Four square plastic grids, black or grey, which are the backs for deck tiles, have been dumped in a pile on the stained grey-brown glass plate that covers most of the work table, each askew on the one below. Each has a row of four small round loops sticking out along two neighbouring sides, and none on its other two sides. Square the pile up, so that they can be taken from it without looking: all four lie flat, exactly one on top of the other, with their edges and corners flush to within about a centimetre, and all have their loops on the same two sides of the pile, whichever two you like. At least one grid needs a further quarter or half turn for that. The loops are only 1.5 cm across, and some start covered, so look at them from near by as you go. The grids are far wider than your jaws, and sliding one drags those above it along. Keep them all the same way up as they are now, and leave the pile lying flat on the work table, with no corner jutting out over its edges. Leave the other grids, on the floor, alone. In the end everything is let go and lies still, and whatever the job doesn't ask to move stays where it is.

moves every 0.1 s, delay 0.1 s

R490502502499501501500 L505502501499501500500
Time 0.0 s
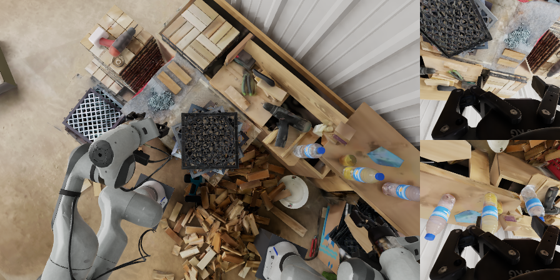C585 R646729203520589542409501541087e570684073 L448729293520588542409500542088e395684152

R479505505 L510505502499501501500
R468508508497501501500 L515508504498502501500
R466510507497502502500 L517509505498501502500
R466510507497502503500 L517509504497501501500
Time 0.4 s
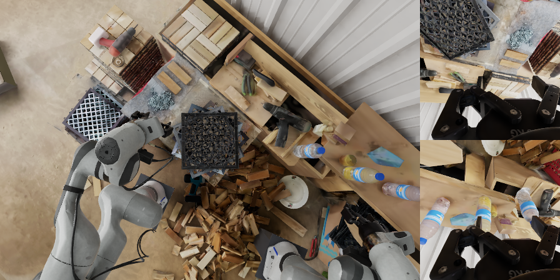C585 R637731205519590539410501543087e571684072 L452731293520589540410500544088e396682155

R466509508498502502500 L517509504498501502500
R465510508497502502500 L516510504498502501500
R465511508497502502500 L516511504498502501500
R466511508497502502500 L517511504498502501500
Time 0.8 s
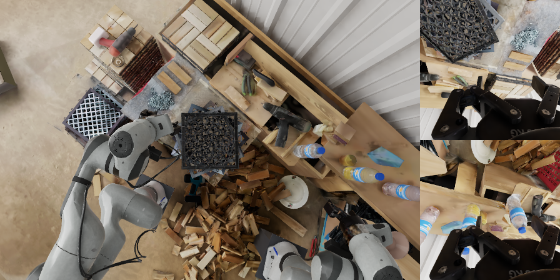C585 R623735208517592535411500545087e571684072 L459735295519591537411499546088e397676161

R467511509497502502500 L517511504498501502500
R466511508497502502500 L517511504498501502500
R480506505 L510506503
R480506505498502501500 L510506503498501500500
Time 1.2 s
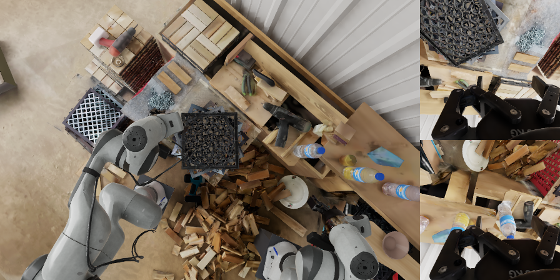C585 R610740211516594531412499547087e573682074 L465740296517593534413498548088e400671167

R474509507498502502500 L513508503498501501500
R463513510497502502500 L518513504497502501500
R478507506 L512508504
R481506505498501501500 L509507503499501500500
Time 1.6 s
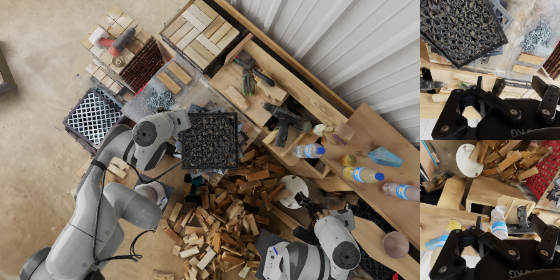C585 R599744214514595528413499549087e574679076 L470744297516594531414499550088e402667173

R474508506498501502500 L511508502499501501500
R463513509497502502500 L517513503498502502500
R478507507 L513508504
R481507506498501501500 L511506503498501501500
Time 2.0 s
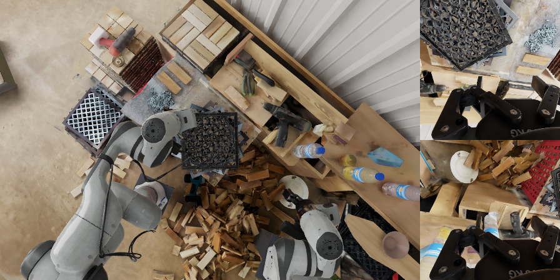C585 R589747216513596525414499551087e575675080 L475747298515595529415498552088e405664178

R475509507498502502500 L512509502
R464514509497502502500 L517514503497502501500
R478508507 L512509504
R480507506498501502500 L510506503499501501500
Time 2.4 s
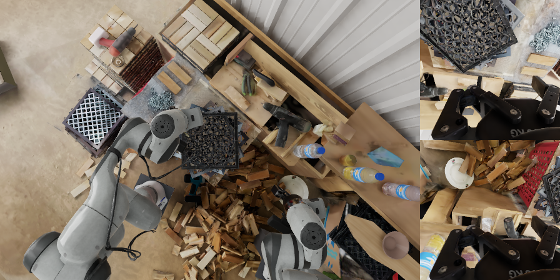C585 R578751219511597521415498553087e575671086 L480752299514596526416498554088e408661184

R474509506498502502500 L512508502499501501500
R464513509497502502500 L517514503498502502500
R478508507 L512510505
R481507506498501501500 L510507504498501500500
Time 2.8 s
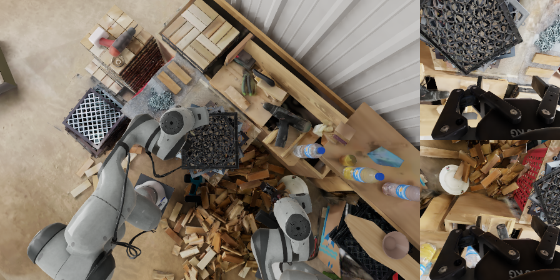C585 R568755221510598518416498554087e575668092 L485755300513596523417498556088e412659190

R475510507498502502500 L511509502498501501500
R463514509497502502500 L517514503498502501500
R479508508 L513510504
R481507507498502501500 L510508503499501501500
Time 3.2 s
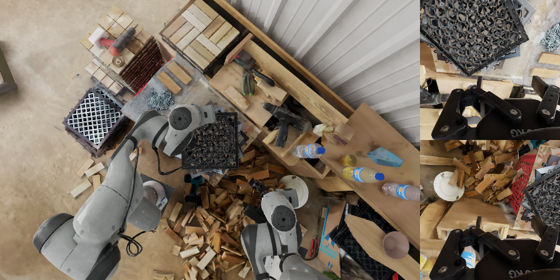C585 R557759224508599515417498556087e575664100 L490760301512597521418498557088e416657196

R475510507498502502500 L511508502498501502500
R463515508497502502500 L517513504497501502500
R479509508 L512510504
R481507507499501501500 L509508504499501501500
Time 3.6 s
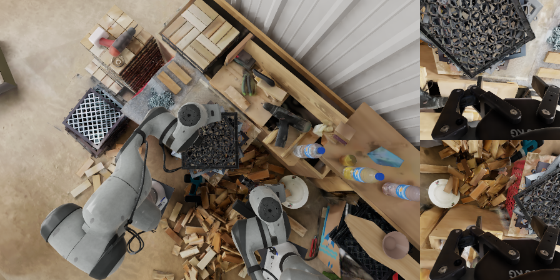C585 R547764226505599512419498558087e575662109 L495764302511598518419498559088e420656202

R475510507498501501500 L511509502499502501500
R464515508497502502500 L516514503498502502500
R479509508 L512511504
R481507508499501501500 L510508504499501501500
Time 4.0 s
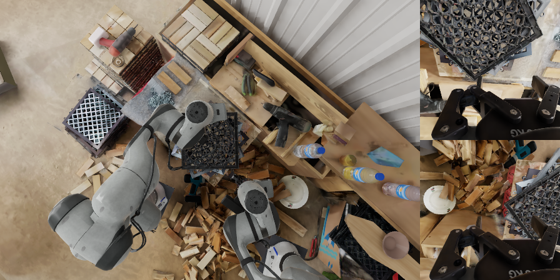C585 R536768229503600508420498560087e576660120 L499768303510598516420498560088e425656208

R474510506498502501500 L511509503499501501500
R464514509497502502500 L516514503498502502500
R480509509 L512511504
R481508508498501501500 L511508504499501501500
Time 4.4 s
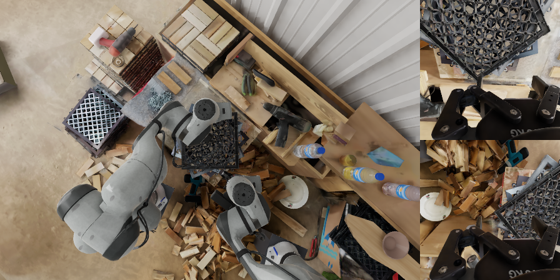C585 R526772231501600505421498562087e579659133 L504772304508599513422498562088e429657214

R473510505498502501500 L511509503498501501500
R463514508498502502500 L516515504497502501500
R481510510 L512511504
R481510508498501501500e519514544 L511508503499501501500
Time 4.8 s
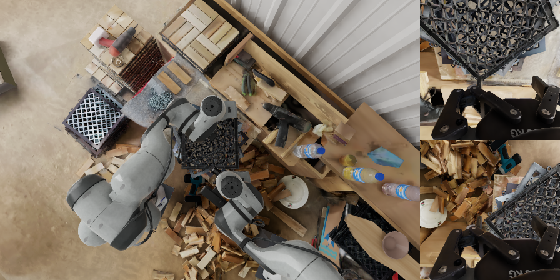C585 R516777234499600502423498563087e588660152 L509777305507599511423499564088e434658220

R473508506499502500500e506516537 L512509501499501501500
R463513507497502501500 L517515503498502502500
R481511509 L511511504
R482508508498501501500 L510508505499501501500
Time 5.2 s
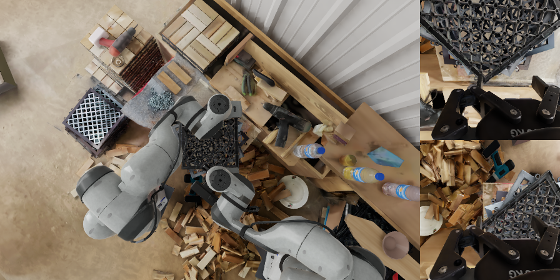C585 R505781236497600499424498565087e592667169 L514781306506599508424499565088e438659225

R475508506499502501500 L511509502498501501500
R464515507497502502500 L516515503497501502500
R479512508 L512511504
R481508509498501501500 L510508504499501502500
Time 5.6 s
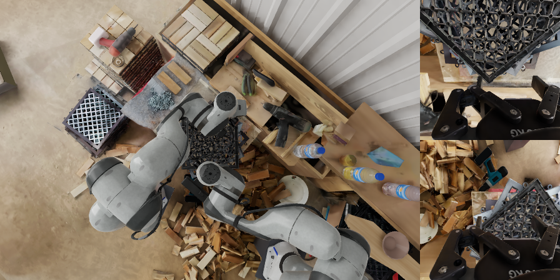C585 R495786238494600496425499566087e589674178 L519786307504600505425500566088e443662231

R475508507499502501500 L511509502499502502500
R464515507497502501500 L516515503498502502500
R478512507 L512512504
R482508509498501500500 L509508504499501501500
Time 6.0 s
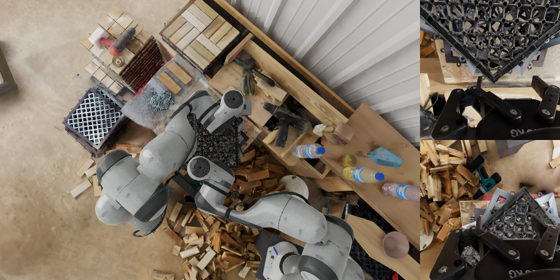C585 R484790241492599493427499568087e584682186 L524791308502600503427499568088e447665235

R480506507499501501500 L509507502
R474511505498501501500e479517509 L512511502498501501500
R480511506499501501500e482515507 L510511503
R487505506499501501500 L507506503499501501500
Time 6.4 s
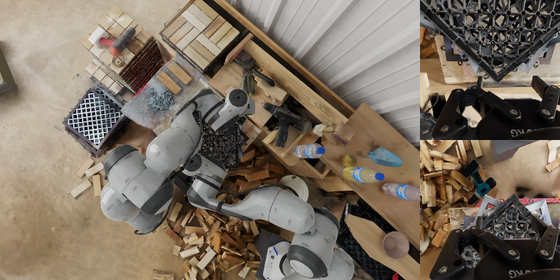C585 R476794243491599491428500569087e578688190 L528794309502600502428500569088e450668239

R489504504 L505503501
R491506503499501500500 L505504501
R491504503 L504504502499500501500
R493502502499501500500 L503504502
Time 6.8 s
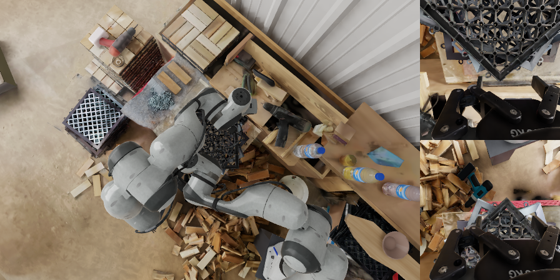C585 R472796244490599490428500570087e575692192 L530796309501600501428500570088e452669241

R494502503 L504503501
R493504503 L504503500
R492504502 L504503501500501501500
R495502501 L502502501
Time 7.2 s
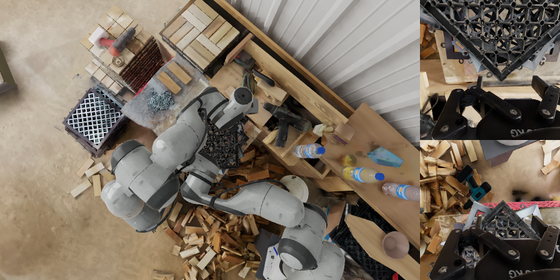C585 R469797245489599489429500570087e573694193 L531797310500600500429500570088e454670242

hold
R501500502
hold
hold
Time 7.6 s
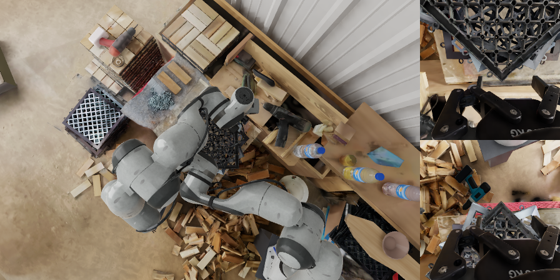C585 R468797246489599489429500570087e572695193 L532797310500600500429500570088e454671243

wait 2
R498513497499500500494 L503511504499500500494
R496526494499500500494 L507522507499499499494
R495535494500501501495 L510532509499500499495
R495532497 L510532508
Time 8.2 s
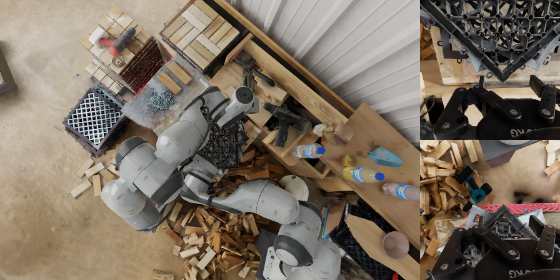C585 R467804244490599488429501570081e571698194 L533803311500600499429501570082e456674246

R499522498 L505523504
R499517500 L502517503
R499511500 L500511501
R499507500 L500508501
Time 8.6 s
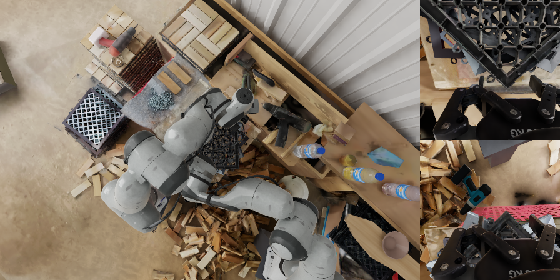C585 R467813243489599488429500571081e570702196 L534812312500600499429501570082e460679250

R501502502 L498504499
R503500505 L496502497
R505500506 L495500495
R505500505 L495499495
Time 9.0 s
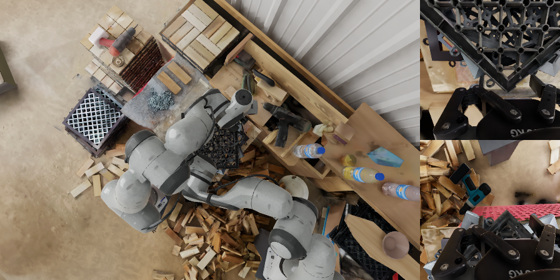C585 R467814244489599489429500571081e569703196 L534814311500600499429501570082e460679250

R505500499500497500500 L495499500501497500500
R505500495500495500500 L495501505501495500500
R509500490500493500500 L491501509500493500500
R512499489500491500500 L488501510500491500500
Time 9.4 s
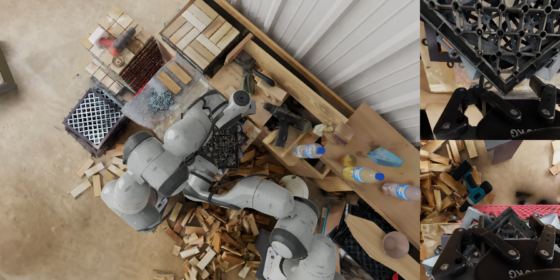C585 R469815244490599488426500567081e571702196 L531814312500600499425500567082e459678250

R517499487501488499500e509484495 L483500512500488500500
R520499486502486499500e509482493 L480500513500486500500
R522499486504486498500 L478500512500486500500
R523500487504486498500 L477500511500486500500
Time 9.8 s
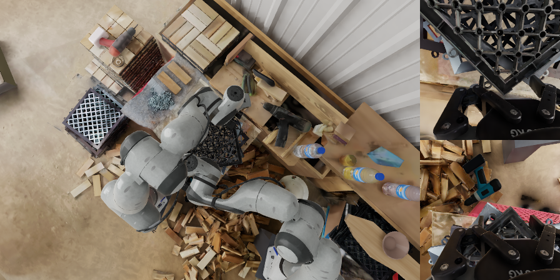C585 R476815239494599489415501552081e574697195 L524814317500600499415500552082e458677250

R524501489505485498500 L477500509500485500500
R524500490505485499500 L477500508500485500500
R525499492505486499500 L476500507500486500500
R525499492505486499500 L476501505500486500500
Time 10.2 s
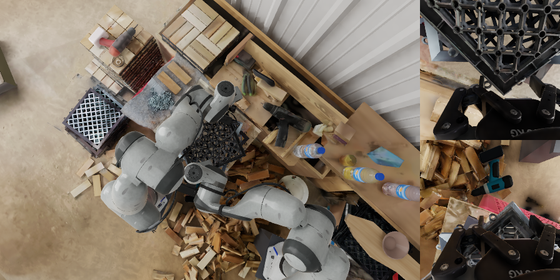C585 R484815235499600495405500532081e578691192 L515814321500600499405500532082e455676250

R524500494504485499500 L475501504500485499500
R525500495503485500500 L475501503500485499500
R525500497501486501500 L475500502500485500500
R526499497500486501500 L475499500500486500500
